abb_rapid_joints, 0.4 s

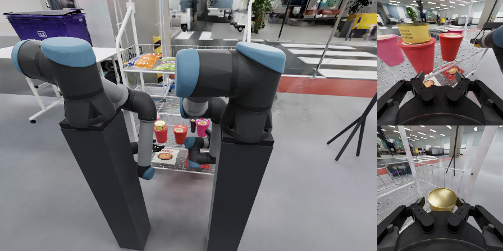R joints -172 40 45 -223 -147 37, 537 -244 -500, 52 -77 -36, -83 -56 0, 85. L joints -195 41 69 -264 -108 9, 444 193 -483, 75 -52 -41, -57 -82 0, 85. Camera -466 -144 323, 82 12 -57, 14 -99 0
T_ROB_R: MoveAbsJ [-171.6,39.5,44.7,-222.8,-147.4,36.6], vmax, fine, tool0;
T_ROB_R: g_MoveTo 84.8;
T_ROB_L: MoveAbsJ [-194.9,40.9,68.9,-264.1,-108.1,8.5], vmax, fine, tool0;
T_ROB_L: g_MoveTo 84.9;

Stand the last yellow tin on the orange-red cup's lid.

T_ROB_R: MoveAbsJ [-171.8,40.0,44.5,-222.8,-147.3,36.5], vmax, fine, tool0;
T_ROB_R: g_MoveTo 85.0;
T_ROB_L: g_MoveTo 85.0;
